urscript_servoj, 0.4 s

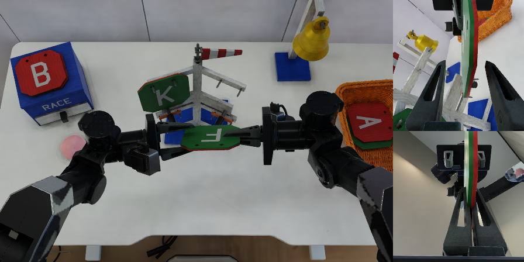R joints 21 110 -56 -36 66 121, 322 -47 280, 3 99 -13, -72 -7 -69, 6. L joints -24 109 -47 -53 -57 50, 324 38 272, 17 -98 -10, -73 -6 -68, 45. Camera 39 25 1035, 36 0 -93, -1 -100 0
servoj([0.3642, 1.9171, -0.9784, -0.6244, 1.1537, 2.1148]) # right
rq_move(240) # right
servoj([-0.4126, 1.9027, -0.8128, -0.9240, -0.9880, 0.8728]) # left
rq_move(137) # left

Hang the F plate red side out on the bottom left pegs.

servoj([0.3638, 1.9167, -0.9781, -0.6252, 1.1542, 2.1148]) # right
rq_move(255) # right
servoj([-0.4277, 1.9145, -0.8280, -0.9263, -0.9777, 0.8694]) # left
rq_move(146) # left
